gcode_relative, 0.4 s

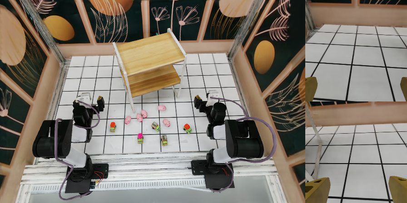R 349 -305 109, 97 8 -24, 7 -100 -5, 65. L 361 312 106, 97 5 -23, 6 -100 2, 93. Camera -178 -9 967, 51 -2 -86, -3 -100 0

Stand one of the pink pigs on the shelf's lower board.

T1 G91 G1 X-5.4 Y40.3 Z-0.1 A-2.4 B2.8 C15.7 S45.5
